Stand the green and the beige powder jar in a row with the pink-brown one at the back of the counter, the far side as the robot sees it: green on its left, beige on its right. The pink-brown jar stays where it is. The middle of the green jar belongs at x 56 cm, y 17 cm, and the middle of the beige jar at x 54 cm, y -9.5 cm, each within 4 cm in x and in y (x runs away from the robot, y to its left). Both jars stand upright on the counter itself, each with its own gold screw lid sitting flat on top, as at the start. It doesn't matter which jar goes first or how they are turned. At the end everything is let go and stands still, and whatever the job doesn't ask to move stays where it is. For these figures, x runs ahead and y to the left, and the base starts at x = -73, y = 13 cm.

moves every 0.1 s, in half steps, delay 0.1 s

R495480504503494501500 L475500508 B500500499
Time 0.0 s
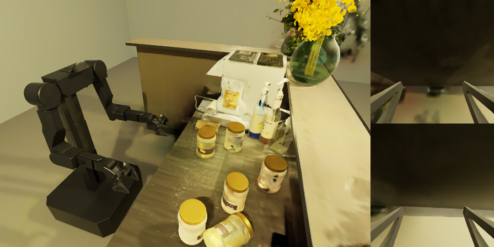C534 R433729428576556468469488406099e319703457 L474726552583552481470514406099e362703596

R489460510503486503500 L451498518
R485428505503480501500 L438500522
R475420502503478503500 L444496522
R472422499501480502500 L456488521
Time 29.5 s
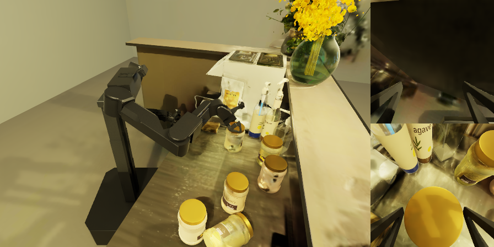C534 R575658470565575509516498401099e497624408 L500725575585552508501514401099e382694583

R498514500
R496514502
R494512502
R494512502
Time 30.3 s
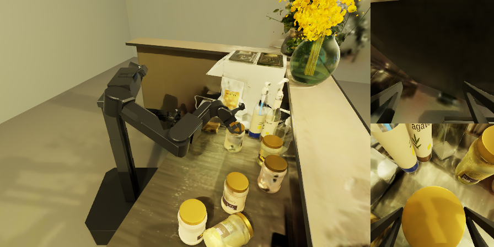C534 R575659470564576510516499401099e497625408 L500725575585552508501514401099e382694583

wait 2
R498500500
hold
R498500500500500500471
R498500500500500500471
R498500500500500500480
R500500498498500500481
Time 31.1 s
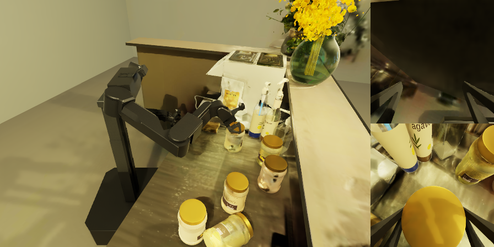C534 R575660470564576510516499401090e497625408 L500725575585552508501514401099e382694583

R500500498498500500481
R500482496500504500490
R500464496500506500490
R504432494498510498490
R508398494500514494490
R516364496500512488490
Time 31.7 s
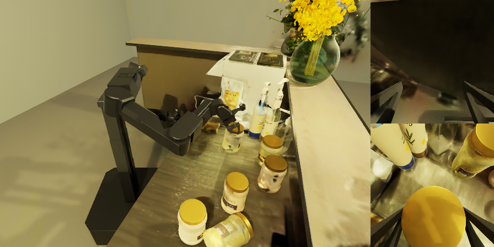C534 R573655468560580504507500400090e497620409 L500725575585552508501514401099e382694583

R518354492500512488490
R518362482498516490490
R520370476498518490490
R522374472498518490490
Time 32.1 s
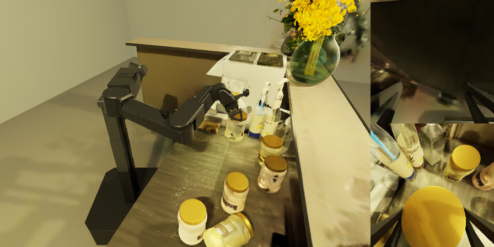C534 R574633466561579499498500400090e498607411 L500725575585552508501514401099e382694583

R520378472500516490490
R516398476500514492490
R512416482498512492490e486420512
R510444490498506492490e488438508
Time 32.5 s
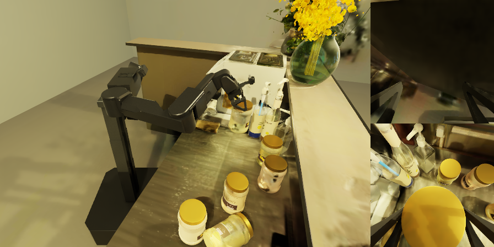C534 R576619462561579495489502401090e498597412 L500725575585552508501514401099e382694583

R506456492496502492490
R504472494500502494490
R504474494500504494490
R504474494500502494490
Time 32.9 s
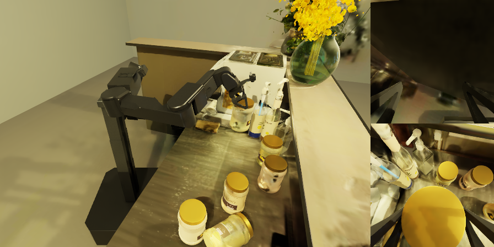C534 R577617462562578493489500401090e497592413 L500725575585552508501514401099e382694583

R504474496
R504474494
R502480496
R502490496
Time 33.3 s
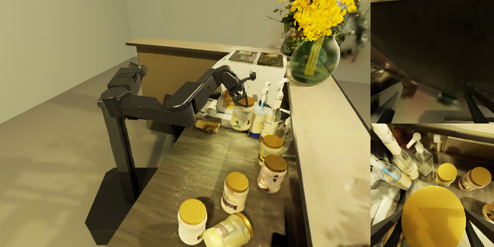C534 R577614461564577493488500401090e497591413 L500725575585552508501514401099e382694583

hold
hold
R502498484
R502500470500502500490
R504500442500506500490
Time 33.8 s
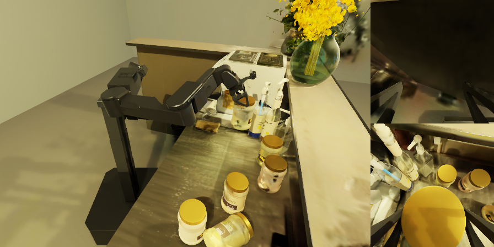C534 R577614461564577493489499401090e496591412 L500725575585552508501514401099e382694583

R509498414502508500490e468490458
R507500432502508502490e472484470
R505494430500510500490
R507498434
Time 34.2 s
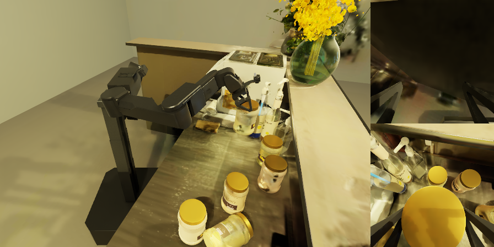C534 R579614449564576490486499401090e492590407 L500725575585552508501514401099e382694583

R504502420502506502490
R507502404504512502490
R509502408504510502490
R507500416502508500490
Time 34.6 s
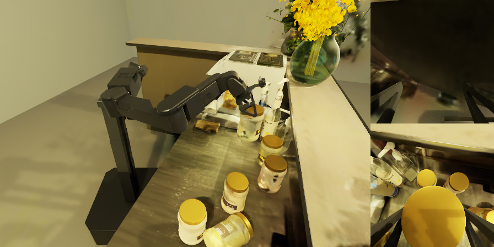C534 R581613435563576488484498401090e488590402 L500725575585552508501514401099e382694583

R502500440504506500490
R502502438504506502490
R504502432e478496480
R507502414504508500490e476496478
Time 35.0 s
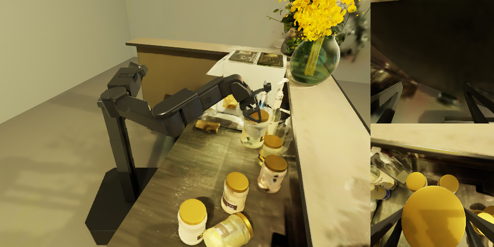C534 R582613425563577489483500401090e484591398 L500725575585552508501514401099e382694583

R501498426500510500490
R503500428502510500490
R504498432500506500490
R505498414502508500490
